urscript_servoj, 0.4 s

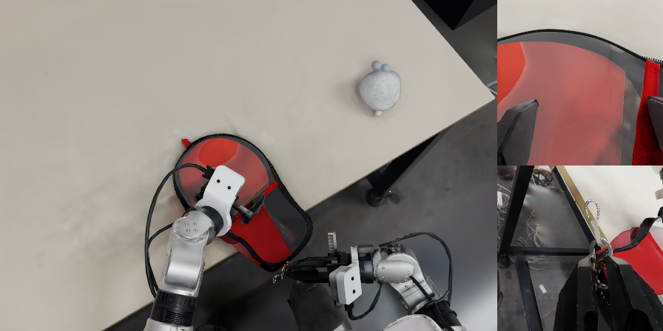R joints 29 -23 -6 -2 2 -47 60, 160 -114 41, 50 83 -23, 81 -36 46, 7. L joints -45 1 -37 26 -14 39 -28, 329 -128 34, 31 -76 -57, -91 -41 5, 68. Camera 110 3 844, 29 -18 -94, -54 -84 0
servoj([0.5119, -0.4012, -0.1124, -0.0277, 0.0264, -0.8161, 1.0538]) # right
rq_move(232) # right
servoj([-0.7790, 0.0188, -0.6399, 0.4530, -0.2424, 0.6858, -0.4936]) # left
rq_move(43) # left

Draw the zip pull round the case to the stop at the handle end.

servoj([0.5131, -0.2656, -0.0574, -0.3056, -0.2843, -0.5460, 0.9674]) # right
rq_move(255) # right
servoj([-0.7730, 0.0219, -0.6505, 0.4654, -0.2424, 0.7212, -0.4817]) # left
